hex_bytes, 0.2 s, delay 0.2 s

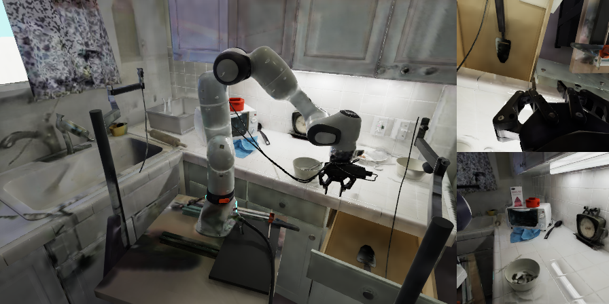R 428 606 857, 4 100 7, -95 1 30, 50. Camera 676, 0 44 90, 100 0 0

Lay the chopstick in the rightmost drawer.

7388BD79F7F28117D56E8
